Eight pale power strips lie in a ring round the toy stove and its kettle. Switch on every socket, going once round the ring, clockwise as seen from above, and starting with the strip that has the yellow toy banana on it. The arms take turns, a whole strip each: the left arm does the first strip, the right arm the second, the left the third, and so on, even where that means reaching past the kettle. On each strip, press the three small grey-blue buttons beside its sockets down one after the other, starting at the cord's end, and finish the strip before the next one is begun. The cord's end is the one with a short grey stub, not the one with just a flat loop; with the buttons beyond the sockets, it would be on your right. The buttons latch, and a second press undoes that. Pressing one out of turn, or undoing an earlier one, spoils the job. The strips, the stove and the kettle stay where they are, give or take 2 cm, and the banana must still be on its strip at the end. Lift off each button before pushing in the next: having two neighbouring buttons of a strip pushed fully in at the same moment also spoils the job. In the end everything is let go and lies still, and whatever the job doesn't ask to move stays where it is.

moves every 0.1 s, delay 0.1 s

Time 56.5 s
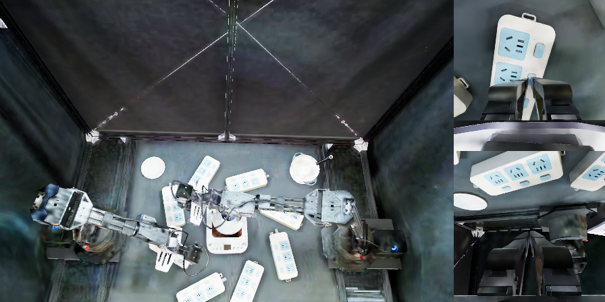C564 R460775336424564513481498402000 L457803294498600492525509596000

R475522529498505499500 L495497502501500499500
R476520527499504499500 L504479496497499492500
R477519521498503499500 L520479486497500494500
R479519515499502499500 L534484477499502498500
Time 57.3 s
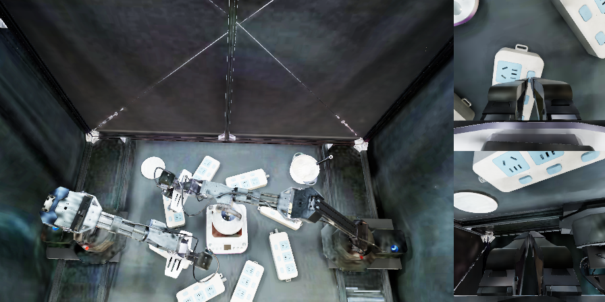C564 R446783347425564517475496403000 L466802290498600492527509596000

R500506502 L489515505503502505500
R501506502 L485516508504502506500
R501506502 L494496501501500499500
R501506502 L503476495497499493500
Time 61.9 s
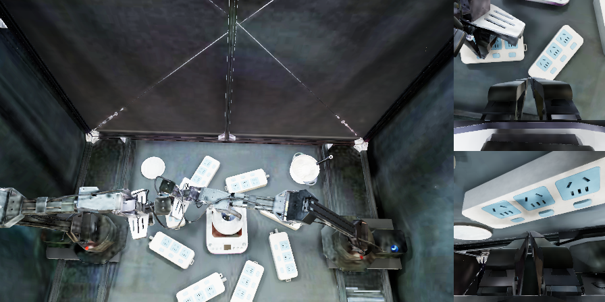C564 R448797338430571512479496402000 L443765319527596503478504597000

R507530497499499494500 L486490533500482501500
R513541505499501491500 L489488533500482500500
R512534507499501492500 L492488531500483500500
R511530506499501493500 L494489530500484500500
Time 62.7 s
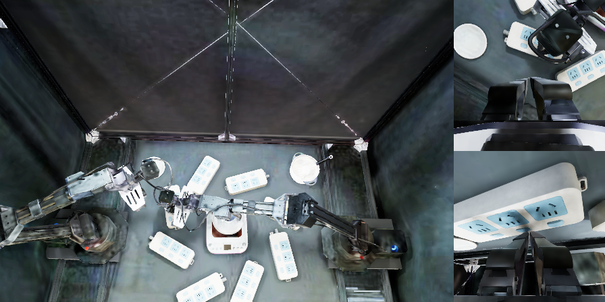C564 R449798335432572511480496402000 L437760339523597512443503582000

R505502467500495498500 L530508531499496503500
R501519480500497497500 L541515531498499503500
R506532497499499494500 L552523531498502504500
R513544505498501491500 L558530531498504504500
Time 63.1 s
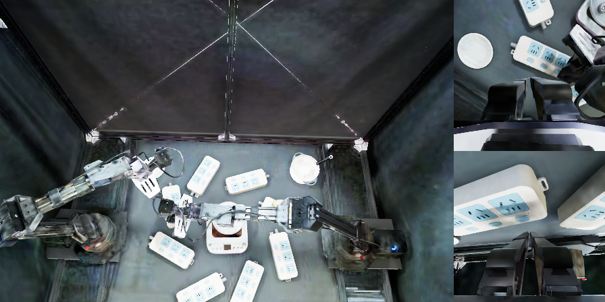C564 R451799325433574507486496401000 L448764349518598510440503580000

R513535505499501492500 L562534530499506504500
R512531505499501492500 L565535528499507503500
R504499506500501499500 L563535524499507503500
R497470508501501505500 L560535521499507502500
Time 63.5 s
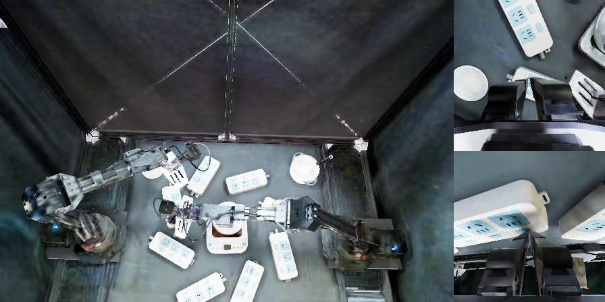C564 R451801325434575506485496401000 L465775359514599507444502583000

R494456506503499506500 L551530514496508499500
R490444506504498507500 L543525509492508496500
R492458505504497504500 L527514505494505496500
R493473504504497501500 L514504504497501497500
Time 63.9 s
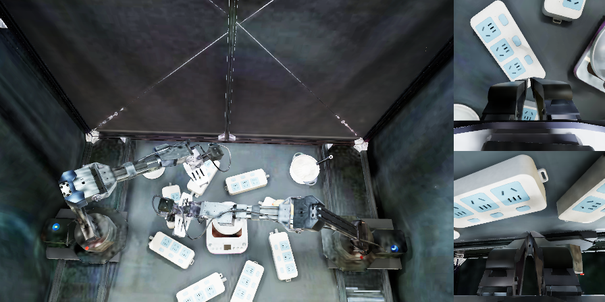C564 R450790325431572507488498401000 L482787364514599499452508587000

R496485504503498499500 L506498504
R497490505502498499500 L505497503
R498495504502498499500 L504497503
R498500504502499498500 L503498503
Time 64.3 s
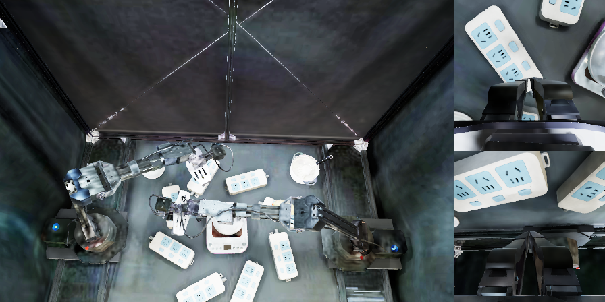C564 R450787325433574507491501400000 L483787364515599499451509587000

R498500504502499498500 L502498502
R498501504502499498500
R499501504 L501512501499500502500
R500501505501499498500 L501525500498500505500
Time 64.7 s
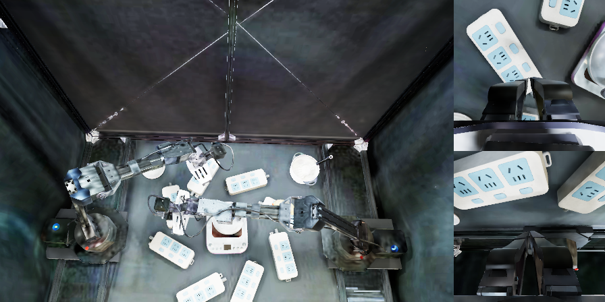C564 R450786326434575507492502400000 L483788365515599498451509587000

R501495505 L500528500497500505500
R502491506 L500524499498501505500
R500491505 L499514500499500503500
R499491506 L500506500
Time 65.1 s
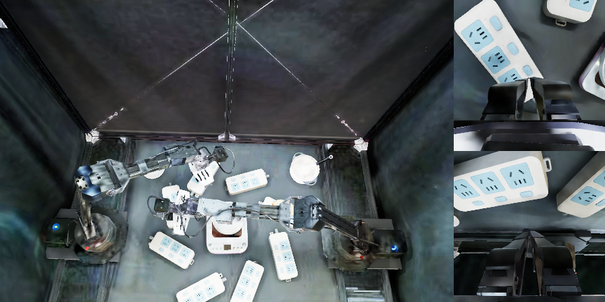C564 R451787325436577506494503400000 L483796365509599495451509587000

R498491506
R498489506
R498490506
R498491505
R498492505
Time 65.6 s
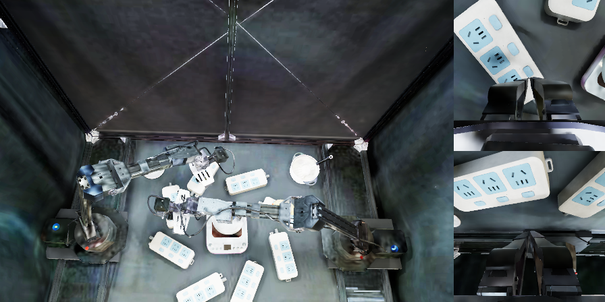C564 R451786327436577507493503400000 L483797365509599495451509587000

R499494501
R500498500 L501499498
R500498499
hold
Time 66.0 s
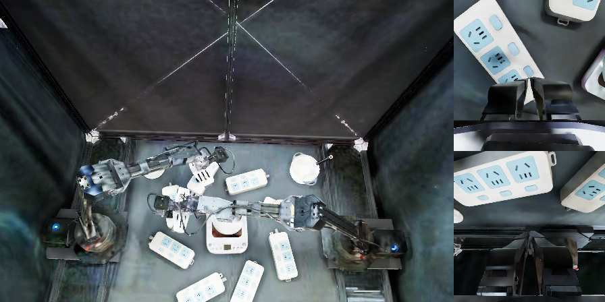C564 R451784327435576507493503400000 L483797365509599495451509587000

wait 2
L500510499498501502500
L501521500497501504500
L496527499497501506500
L491526498498502507500
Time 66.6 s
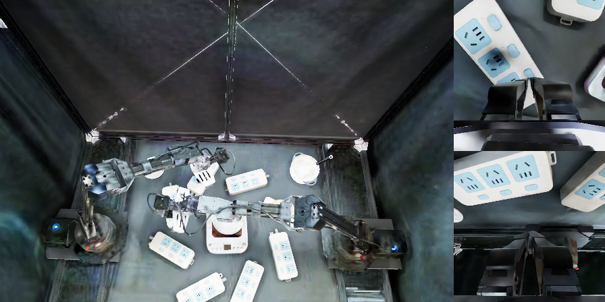C564 R451784327435576507493503400000 L483802365505600493451509586000

L488521498498502506500
L488520497498502506500
L495498499500501501500
R500502499 L503477499502500495500
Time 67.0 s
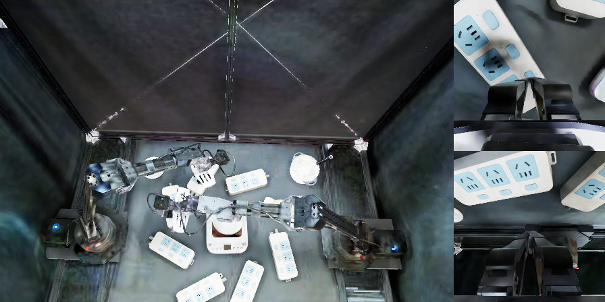C564 R451784327435576507493503400000 L483803365504600493451508587000

R504494501501500500500 L511478517501497497500
R507487503 L518481536499494499500
R511487505 L517499532498495501500
R514493506502500498500 L508515521499496501500
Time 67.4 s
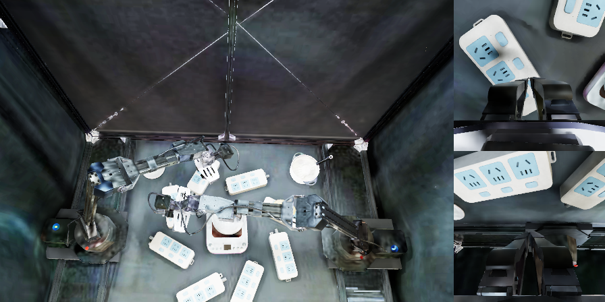C564 R452781327434575507493504400000 L488798372506600494448509585000

R518498508502500497500 L499523506499499503500
R520500509501500495500 L494525500498500505500
R523499510501500495500 L491521499498501506500
R526499512501501494500 L489519499499501506500
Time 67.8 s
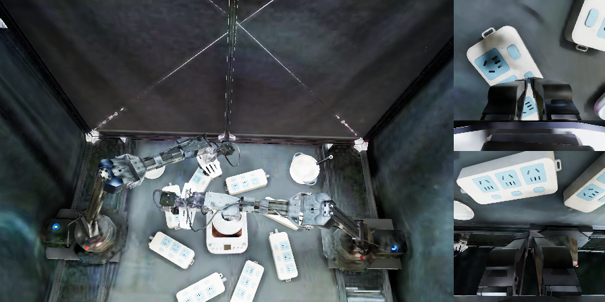C564 R458779330437577509494506400000 L488803374504600493447509585000

R530498514501501493500 L496496499500500500500
R533497517501500492500 L504474500502500494500
R538496522502501491500 L510476517501497496500
R541498524501502490500 L515478535500494499500
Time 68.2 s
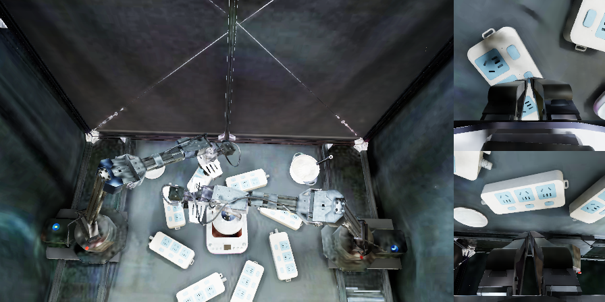C564 R469776336444582511494509401000 L490799375506600494448508585000

R544499524500502490500 L513497533499495500500
R547501523500502490500 L507514521499497501500
R551504523500503490500 L500522507499499503500
R554508522500503490500 L493527501498500505500
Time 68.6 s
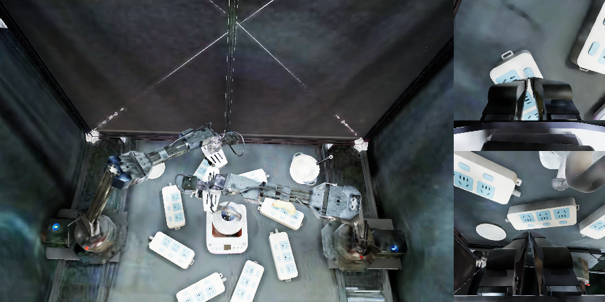C564 R485774345452587513493511401000 L493801383505600493444508582000

R555511521499503490500 L491521499498501505500
R556512522498504490500 L490519499499501505500
R556514522498506490500 L498495500500500500500
R555515522497506489500 L505472500502499494500
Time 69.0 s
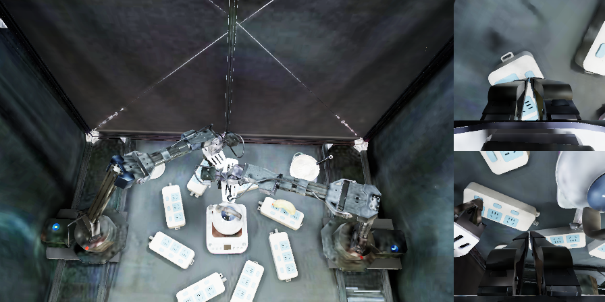C564 R503775353461591515489511401000 L493803383503600493444508583000

R552516522496506489500 L497454500508498493500
R551519524496507489500 L489436501515496491500
R546520524495508489500 L478442497514495491500
R543521524495508489500 L471457491510496492500
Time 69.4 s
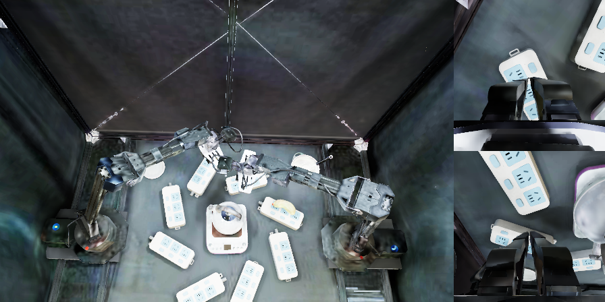C564 R520778363472595515482510402000 L490787383511599505441503580000

R537523523493508489500 L467470489506496493500
R532524522493507488500 L467473488505497494500
R526529520491507488500 L469477488504497494500
R519531518491506489500 L470480490503498495500
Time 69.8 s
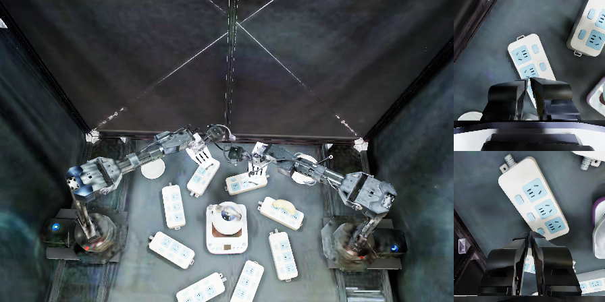C564 R531782371484598511474506404000 L481778378518598512439502579000

R510534512493504490500 L474483491503499496500
R504537505494502492500 L476486490502499497500
R500535500494500493500 L480489492
R499530500495500494500 L483492494501500499500
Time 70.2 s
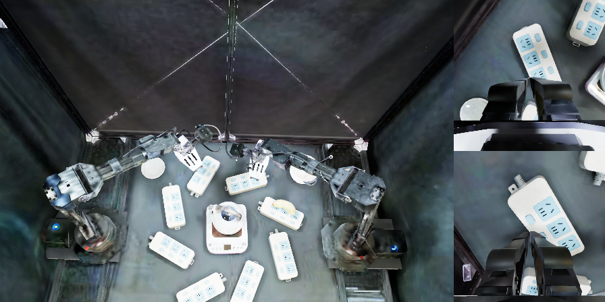C564 R534791374492600505471503404000 L474773375522596515438502578000

R498522500497500496500 L489495497
R499516499498500497500 L493498498
R499512499498500497500 L495500500
R499512499498500497500 L495501500
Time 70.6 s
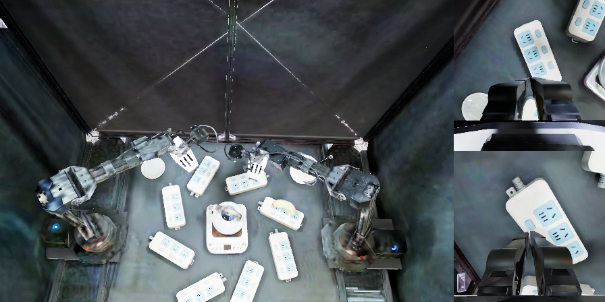C564 R534793374494600504471502404000 L472771374523596516438502578000

R499512499498500498500 L496500502
R499512499498500498500 L495501501
R499508498 L497500501
R500504500
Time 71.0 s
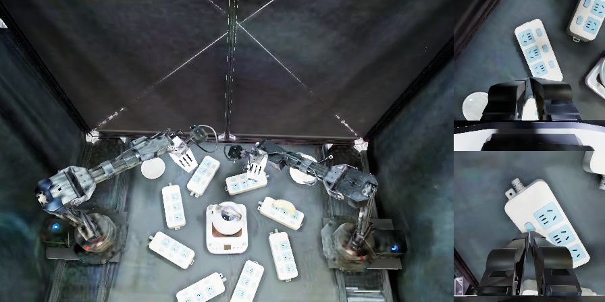C564 R534795374495600503471501404000 L471771374523596516438502578000

R500503499
hold
hold
hold
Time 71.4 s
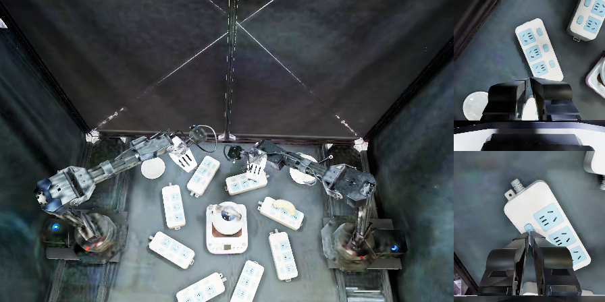C564 R534796374496600502471501404000 L471771374523596516438502578000

hold
R497510499498499498500
R496519499497500496500
R500525496496500495500
R505526494496500494500
R508520494496500495500
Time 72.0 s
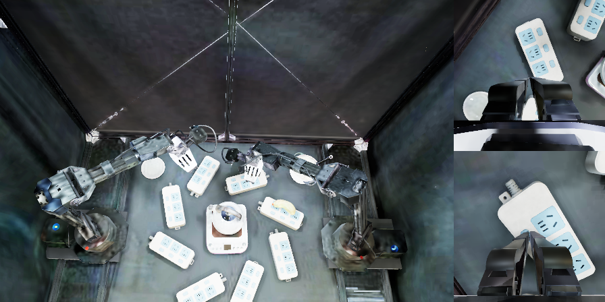C564 R534803373500600499471499404000 L471771374523596516438502578000

R510519492496500495500
R503497497500500500500
R498475502504499505500
R479477494503495503500
